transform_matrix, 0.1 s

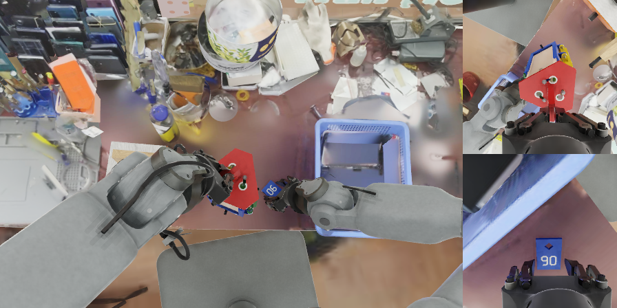R 359 -135 12, 32 26 -91, -62 78 0, 52. L 339 -15 428, 17 -38 -91, 88 47 -3, 10. Camera 177 11 1228, 24 -4 -97, -18 -98 0
right matrix: -0.717 -0.621 0.318 0.359 -0.565 0.784 0.257 -0.135 -0.409 0.005 -0.913 0.012; gripper: 0.052
left matrix: -0.435 0.884 0.170 0.339 0.798 0.466 -0.381 -0.015 -0.416 -0.030 -0.909 0.428; gripper: 0.010

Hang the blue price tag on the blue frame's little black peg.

right matrix: -0.720 -0.621 0.310 0.358 -0.565 0.784 0.257 -0.137 -0.403 0.010 -0.915 0.010; gripper: 0.038
left matrix: -0.434 0.885 0.170 0.339 0.798 0.466 -0.382 -0.015 -0.417 -0.030 -0.908 0.428; gripper: 0.000
